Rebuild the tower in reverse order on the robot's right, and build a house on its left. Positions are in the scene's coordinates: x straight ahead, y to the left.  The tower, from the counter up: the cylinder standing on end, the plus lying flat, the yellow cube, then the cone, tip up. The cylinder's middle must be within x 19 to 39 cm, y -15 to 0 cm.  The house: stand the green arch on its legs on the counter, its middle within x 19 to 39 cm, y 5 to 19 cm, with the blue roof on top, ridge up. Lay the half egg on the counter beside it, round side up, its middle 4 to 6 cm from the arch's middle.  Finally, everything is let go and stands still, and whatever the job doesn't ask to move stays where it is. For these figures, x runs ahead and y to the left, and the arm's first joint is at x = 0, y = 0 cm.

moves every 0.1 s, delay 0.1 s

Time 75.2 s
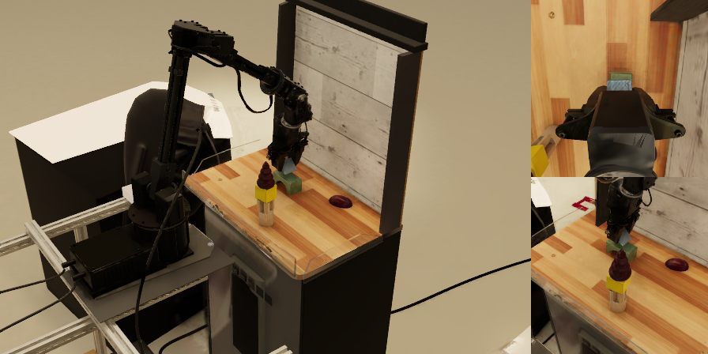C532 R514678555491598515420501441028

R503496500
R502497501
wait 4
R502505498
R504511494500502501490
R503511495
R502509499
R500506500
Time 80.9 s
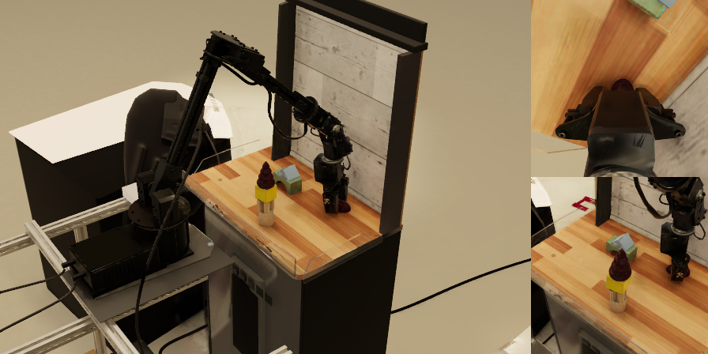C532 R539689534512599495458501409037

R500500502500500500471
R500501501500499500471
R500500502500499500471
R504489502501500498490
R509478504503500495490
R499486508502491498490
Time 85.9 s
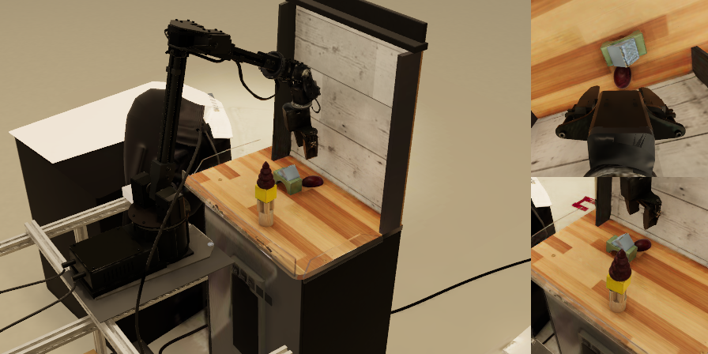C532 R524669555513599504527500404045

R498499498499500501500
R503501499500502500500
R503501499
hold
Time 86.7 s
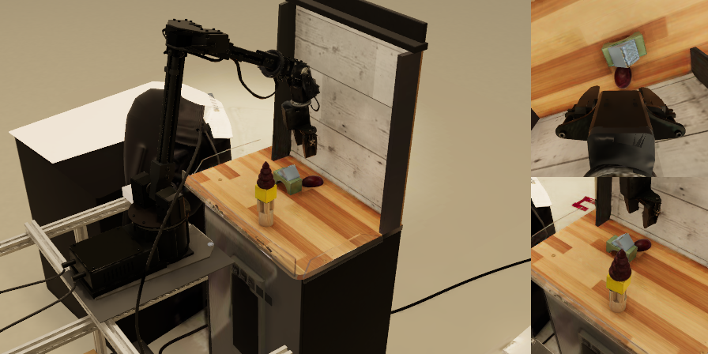C532 R524668555512599504527500404045

hold
hold
hold
hold
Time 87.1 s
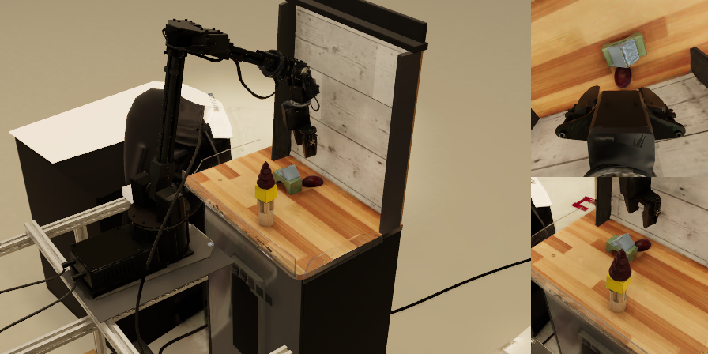C532 R524668555512599504527500404045

hold
hold
hold
hold
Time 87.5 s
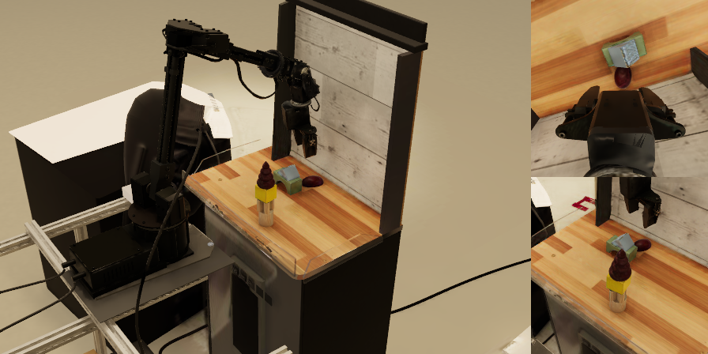C532 R524668555512599504527500404045

done
